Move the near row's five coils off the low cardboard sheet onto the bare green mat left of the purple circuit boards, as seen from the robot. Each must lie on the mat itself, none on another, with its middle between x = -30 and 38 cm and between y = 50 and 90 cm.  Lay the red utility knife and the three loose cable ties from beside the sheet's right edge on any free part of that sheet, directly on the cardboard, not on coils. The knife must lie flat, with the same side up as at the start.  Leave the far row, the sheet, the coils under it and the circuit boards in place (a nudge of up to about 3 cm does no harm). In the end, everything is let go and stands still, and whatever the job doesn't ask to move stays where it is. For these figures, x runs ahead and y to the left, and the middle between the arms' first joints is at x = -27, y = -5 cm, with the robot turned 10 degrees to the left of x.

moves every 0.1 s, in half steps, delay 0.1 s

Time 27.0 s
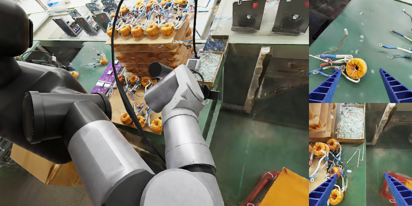C553 R503636347521581554593500463104e491558249 L271663467496570571600498507085e277585359

L578444454500520494500
L580448453500520492500
L580448453500522492500
L578446454502522493500
L579444456502520493500
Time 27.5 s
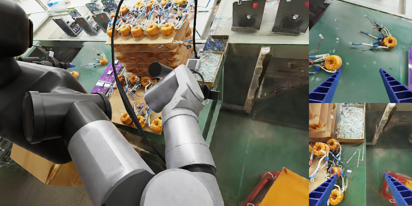C553 R503636347521581554593500463104e491558249 L292647457515568572599491488085e270573348

L579446456500520494500
L579446456500522494500
L578446454500522492500
L576446454500520492500
L542470473499510498500
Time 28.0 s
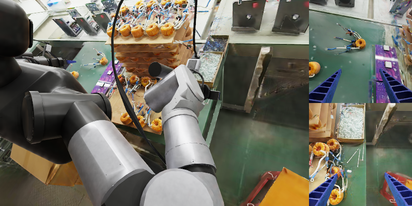C553 R503636347521581554593500463104e491558249 L313631447534564568594484469085e268565341

L509496489
L496508493
L496508493
L494508493
L494508493
L494508495
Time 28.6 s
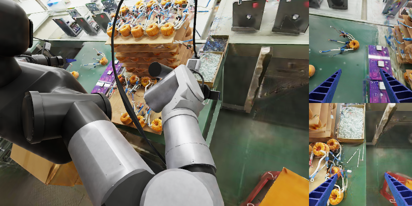C553 R503636347521581554593500463104e491558249 L317628445536564568593484466085e268564340

L494508495
L496506495
L496506495
L496506495
L496508495
L496508495
L496508495
L496506495
L496506495
L496506495
L496506495
L497504497
L497504497
L497506497
L497504497
L497504497
L497504497
L497504497
L503508495499502498500e499504498
L517516489498506499500e501510502
L536526481496510499500e502518506
L561534474496516499500e503526512
L581544463493522498500e505534517
